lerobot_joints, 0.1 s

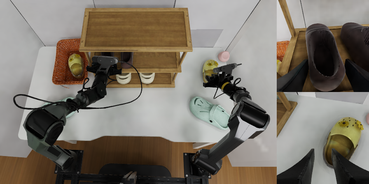R joints -30 116 -58 -90 -35 57, 448 -400 89, 68 29 -67, 33 -94 -7, 29. L joints -32 100 -52 -53 -32 40, 455 146 219, 91 -6 -42, -7 -100 -1, 66. Camera -25 -31 1021, 37 2 -93, 4 -100 -1
{"right_j1.pos": -29.9, "right_j2.pos": 116.5, "right_j3.pos": -57.5, "right_j4.pos": -90.5, "right_j5.pos": -35.5, "right_j6.pos": 57.0, "right_grip.pos": 29, "left_j1.pos": -32.4, "left_j2.pos": 99.9, "left_j3.pos": -51.5, "left_j4.pos": -53.2, "left_j5.pos": -31.9, "left_j6.pos": 40.1, "left_grip.pos": 67}

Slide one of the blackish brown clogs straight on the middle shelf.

{"right_j1.pos": -29.9, "right_j2.pos": 116.5, "right_j3.pos": -57.5, "right_j4.pos": -90.5, "right_j5.pos": -35.5, "right_j6.pos": 57.0, "right_grip.pos": 30, "left_j1.pos": -32.3, "left_j2.pos": 99.1, "left_j3.pos": -50.6, "left_j4.pos": -52.8, "left_j5.pos": -32.0, "left_j6.pos": 39.1, "left_grip.pos": 69}
